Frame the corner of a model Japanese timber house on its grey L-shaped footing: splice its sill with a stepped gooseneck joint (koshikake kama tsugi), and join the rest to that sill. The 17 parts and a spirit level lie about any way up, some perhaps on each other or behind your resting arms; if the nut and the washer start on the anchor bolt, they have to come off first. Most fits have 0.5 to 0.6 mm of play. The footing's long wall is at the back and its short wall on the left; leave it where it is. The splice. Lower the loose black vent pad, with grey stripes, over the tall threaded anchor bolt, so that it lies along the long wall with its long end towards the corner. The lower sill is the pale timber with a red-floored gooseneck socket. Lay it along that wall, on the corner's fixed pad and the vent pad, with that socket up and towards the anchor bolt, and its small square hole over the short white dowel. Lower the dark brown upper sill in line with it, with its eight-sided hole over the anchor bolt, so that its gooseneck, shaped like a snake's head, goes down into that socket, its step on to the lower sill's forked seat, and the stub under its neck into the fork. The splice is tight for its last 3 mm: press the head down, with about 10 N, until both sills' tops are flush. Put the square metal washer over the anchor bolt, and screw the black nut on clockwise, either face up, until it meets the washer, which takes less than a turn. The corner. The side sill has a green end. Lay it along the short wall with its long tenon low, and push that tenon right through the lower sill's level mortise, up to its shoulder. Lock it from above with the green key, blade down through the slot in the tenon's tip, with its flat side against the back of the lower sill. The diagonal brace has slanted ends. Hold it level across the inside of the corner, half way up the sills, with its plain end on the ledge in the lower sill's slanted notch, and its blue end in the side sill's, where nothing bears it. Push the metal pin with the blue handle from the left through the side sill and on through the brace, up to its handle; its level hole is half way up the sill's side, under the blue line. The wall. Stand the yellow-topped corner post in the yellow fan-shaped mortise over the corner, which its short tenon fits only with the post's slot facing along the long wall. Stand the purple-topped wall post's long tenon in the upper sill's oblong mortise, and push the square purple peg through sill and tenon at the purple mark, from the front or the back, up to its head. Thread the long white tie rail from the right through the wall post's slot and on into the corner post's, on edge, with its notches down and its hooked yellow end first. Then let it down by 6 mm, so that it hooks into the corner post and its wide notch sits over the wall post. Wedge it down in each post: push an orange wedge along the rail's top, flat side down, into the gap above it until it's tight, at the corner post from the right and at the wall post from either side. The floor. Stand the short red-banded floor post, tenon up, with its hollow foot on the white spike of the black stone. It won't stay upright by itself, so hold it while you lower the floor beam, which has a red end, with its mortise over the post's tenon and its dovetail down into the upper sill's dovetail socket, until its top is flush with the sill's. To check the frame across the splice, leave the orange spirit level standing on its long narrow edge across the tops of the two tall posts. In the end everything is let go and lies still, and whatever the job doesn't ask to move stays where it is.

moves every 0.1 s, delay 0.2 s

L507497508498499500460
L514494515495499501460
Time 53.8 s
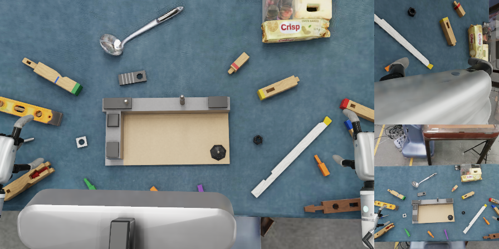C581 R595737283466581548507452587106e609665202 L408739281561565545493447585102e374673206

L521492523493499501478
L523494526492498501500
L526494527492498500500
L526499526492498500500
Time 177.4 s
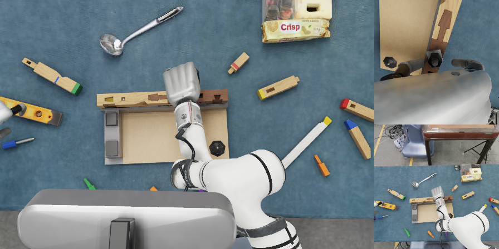C581 R497751313500600499466501594051e527647257 L399729291528596500564481574040e378641223

R502501499500480499500
R502500499500480499500
R501500500500480500500
R502500502500480500500
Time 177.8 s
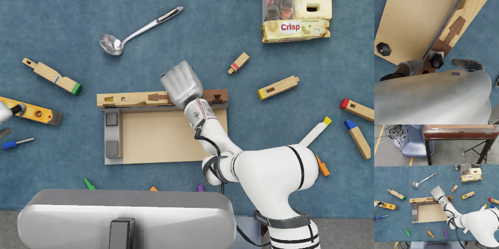C581 R497751312500600499437501578051e540647260 L399729291528596500564481574040e378641223

R502500502500480499500
R502499502501479499500
R502498502501479499500
R503499503502480499500
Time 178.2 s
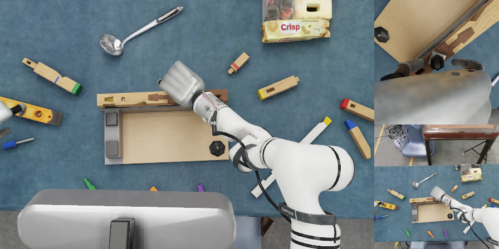C581 R496751312499600498417501556051e552649260 L399729291528596500564481574040e378641223

R503500505503479499500
R501503502502483499484
R499507498502488498484
R496504497501494500493
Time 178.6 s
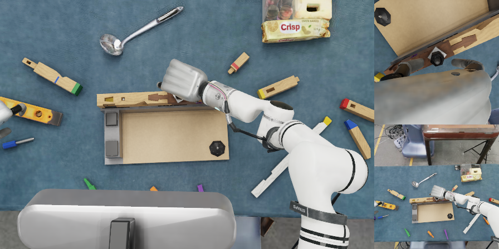C581 R498751313500600499406500534050e557653260 L399729291528596500564481574040e378641223

R497503496
R497503497499499500492
R497505497499499500492
R497505497499499500489
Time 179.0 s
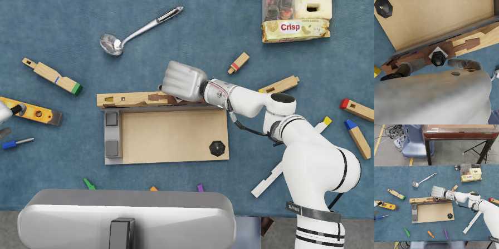C581 R498751314500600500405500530037e555655260 L399729291528596500564481574040e378641223

R497504496499499500493
R497503496500499500475
R498504496500500500478
R498504496499500500482
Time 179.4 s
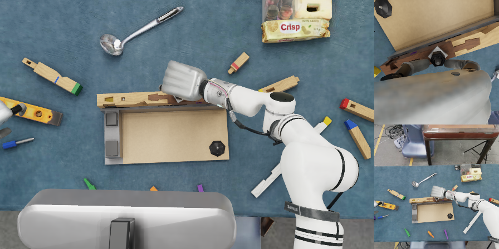C581 R497752314500600500404500529025e555655260 L399729291528596500564481574040e378641223

R498503496498500500482
R498503496499499500482
R498503496
R498503496
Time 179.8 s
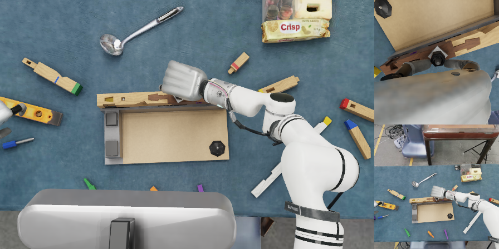C581 R497752314500600500405500530023e555655260 L399729291528596500564481574040e378641223

R498503496
R498503496
R498503497
R498503497
R498503496
R498503496
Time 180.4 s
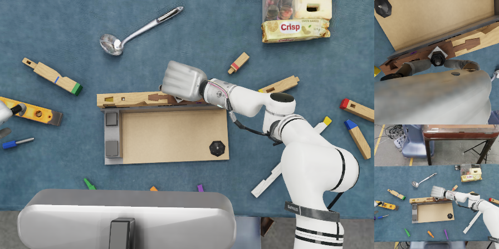C581 R497752314500600500404500529023e555655260 L399729291528596500564481574040e378641223

R498503497499503500490
R498503497499506500490
R498502495498511500490
R497501495498514501490
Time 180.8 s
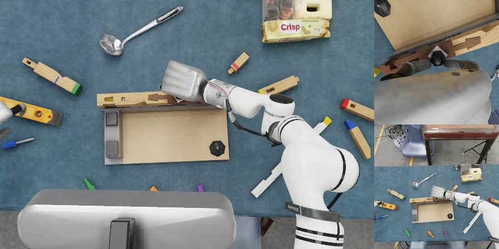C581 R498752314501600501405500532023e556655260 L399729291528596500564481574040e378641223

R496500494497515502490
R496499495497515502490
R496499495497516503490
R495499495497516503490
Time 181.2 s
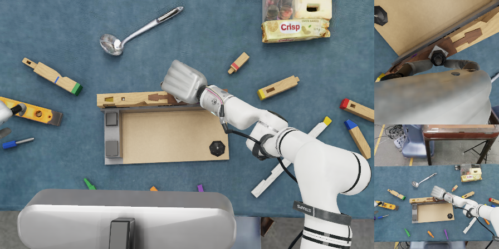C581 R498753314503600502414501550021e558653260 L399729291528596500564481574040e378641223

R495499496498516502490
R495499497499515502490
R494499497499515502490
R494499497500514501490
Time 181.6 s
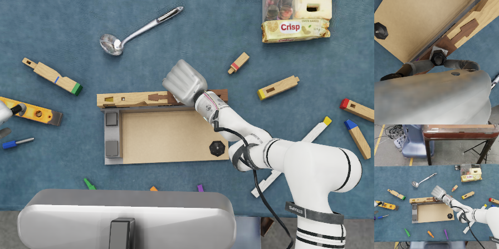C581 R499753314502600500427501569020e552651260 L399729291528596500564481574040e378641223

R494499498500514501490
R494499498500514501490
R494499499500514501490
R493498499500514501490
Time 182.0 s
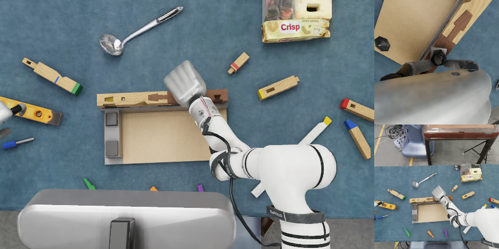C581 R499753313502600499441502581020e544650260 L399729291528596500564481574040e378641223

R500500500500500500490
R500500500500500500490
R500499499
R498498499500502501487
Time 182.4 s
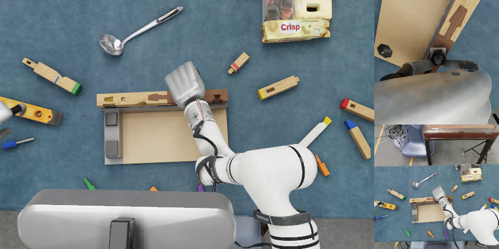C581 R499754313502600499451502587019e538650260 L399729291528596500564481574040e378641223

R497498500500500501488
R497498500500500501488
R497498500
R497498500
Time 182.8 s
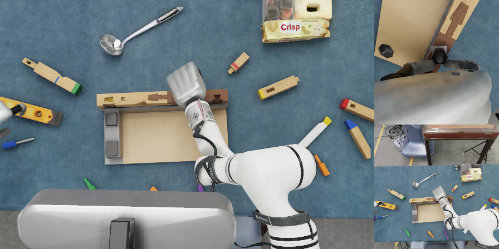C581 R500754313503600499453502588016e537650260 L399729291528596500564481574040e378641223

R497498500
R497498500
R497498500500500501523
R497498500500500501523
R497498500500500501516
R500499502500500500505
R500499502
R501499502
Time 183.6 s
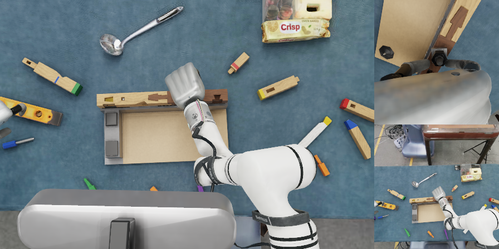C581 R499754312502600498452502588028e537649260 L399729291528596500564481574040e378641223

R501499502
R501499502
R501499502
R495495502501501501518
R489491501502501502518
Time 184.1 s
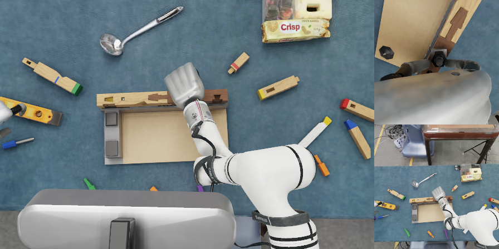C581 R499754312502600498452503588028e537649260 L399729291528596500564481574040e378641223

R491492501501496502511
R496497499500492501500
R502499500500487500500
R501500499500482500500
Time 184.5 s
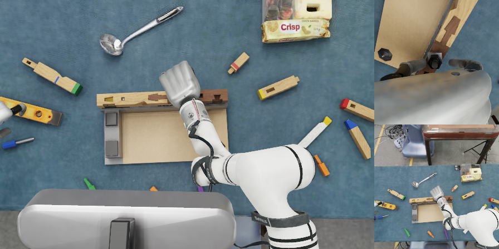C581 R496751313500600500448500585042e539648260 L399729291528596500564481574040e378641223

R503500500500481500500
R503500501500481499500
R502499501501480499496
R502499502501480500500
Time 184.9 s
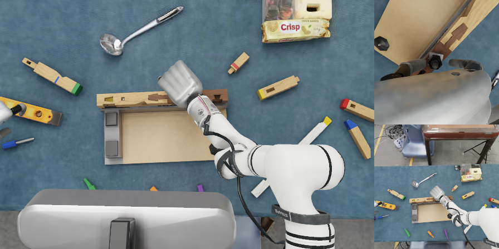C581 R496751312499600498427500569042e550649260 L399729291528596500564481574040e378641223

R503500503501485499500
R504500504502489498500
R500499502501494500500
R502500502
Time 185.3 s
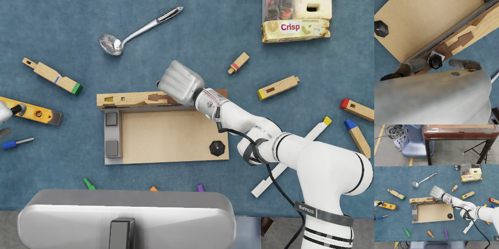C581 R496751312499600498415500553042e560652259 L399729291528596500564481574040e378641223

hold
hold
hold
R499503499500498500500
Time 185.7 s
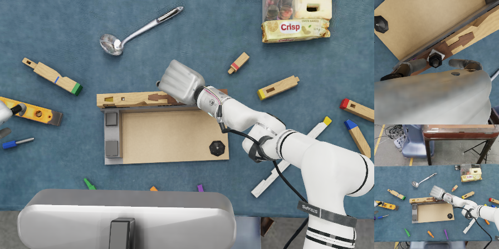C581 R496751313499600499413500550042e562653259 L399729291528596500564481574040e378641223

R500506499500497500500
R500508498500497499500
R499506496
R498503497
R497504497500499500489
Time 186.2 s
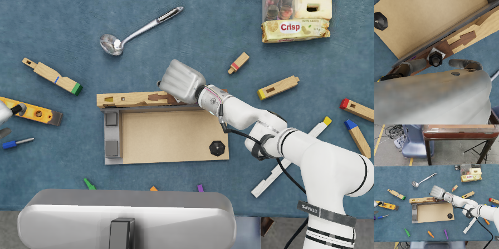C581 R497751313500600500412500547042e562654259 L399729291528596500564481574040e378641223

R498505497500499500489
R498505496499499500488
R498505497499500500494
R498504497499500500476
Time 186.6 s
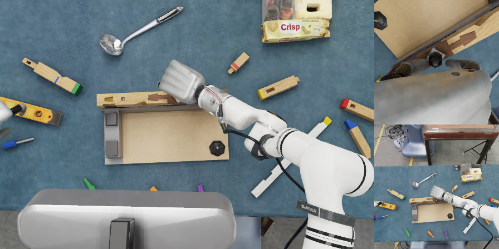C581 R496752313500600500412500547030e561654259 L399729291528596500564481574040e378641223

R497503496499499501478
R497503496499499500482
R497503496500499500482
R497503496499500500482
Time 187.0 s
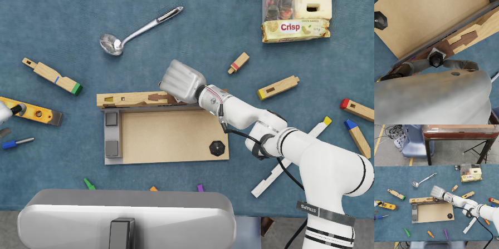C581 R497752314500600500412500547024e561655259 L399729291528596500564481574040e378641223

R497503496
R497503496
R497503496
R497503496
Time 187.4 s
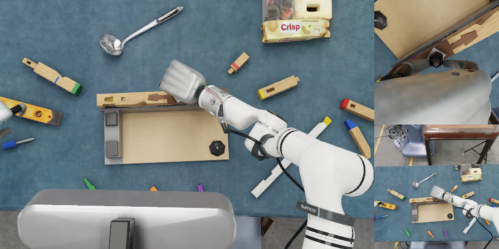C581 R497752314500600500412500547024e561655259 L399729291528596500564481574040e378641223

R497503496
R497503496
R497503496
R497503496
R497503496499502500490
R497503496499505500490
R498503496498511501490
R498503495498514501490
R498503495497516502490
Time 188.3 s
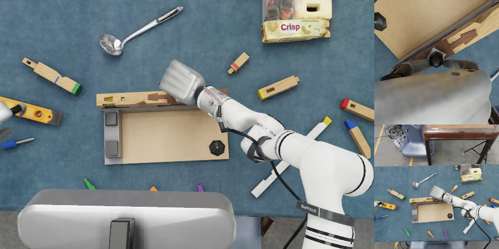C581 R497752314501600502414500551024e560654259 L399729291528596500564481574040e378641223

R497503495498516501490
R497503496499515501490
R497502496499514501490
R497502496499514501490
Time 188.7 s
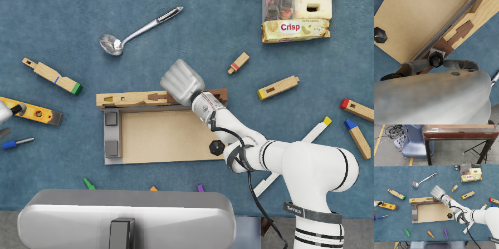C581 R497752314500600500430500571024e552651260 L399729291528596500564481574040e378641223

R497502496499515500490
R497502496499514500490
R496502497500514500490
R497502497500514500490
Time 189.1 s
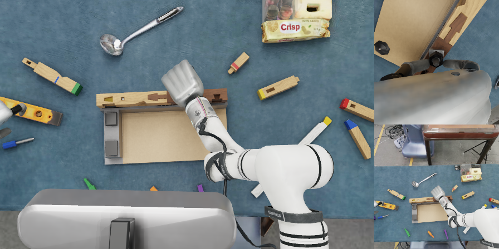C581 R497753313500600500446501584024e542651260 L399729291528596500564481574040e378641223

R496502497500514501490
R496502497499514501490
R496502498499515501490
R496502498500515501490
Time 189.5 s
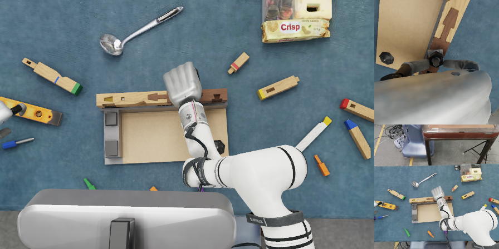C581 R497753313501600500463500593024e533651259 L399729291528596500564481574040e378641223

R496502498500514501490
R496502499500514501490
R496502499500514501490
R496502499500515501490
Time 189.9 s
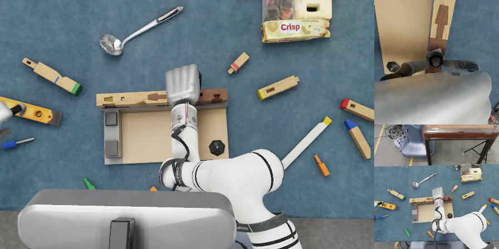C581 R497753313501600499486501599024e524654257 L399729291528596500564481574040e378641223

R496502499500515501490
R496502500500514501490
R496502500500514501490
R495502500500515501490
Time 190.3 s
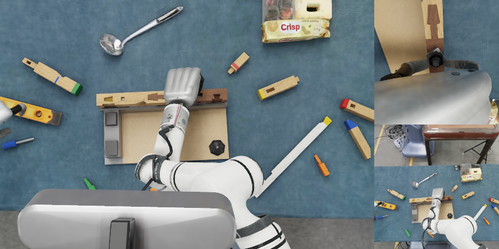C581 R498753313501600499505501600024e518657254 L399729291528596500564481574040e378641223

R495502500501515501490
R496502500501511502490
R496502501501508502490
R496502501500504501490
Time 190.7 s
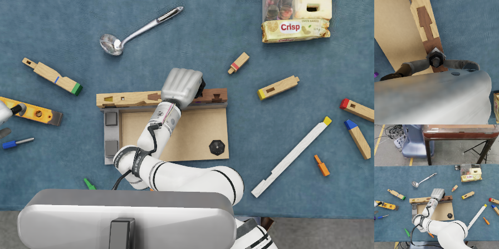C581 R497753312501600499527500596023e512663251 L399729291528596500564481574040e378641223

R496502501
R496502501
R496502501
R496502501
